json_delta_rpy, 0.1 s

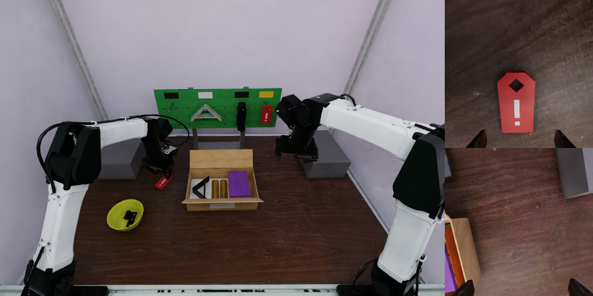R 362 -237 186, 30 -6 -95, -17 -98 1, 84. L 421 242 50, 4 -4 -100, -44 -90 1, 60. Camera -162 2 664, 77 0 -63, 0 -100 0

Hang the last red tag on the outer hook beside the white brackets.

{"right": {"grip": 0.88}, "left": {"position": {"x": 0.1, "y": -0.4, "z": -0.1}, "rotation": {"roll": 0.0, "pitch": -0.2, "yaw": 0.1}, "grip": 0.66}}
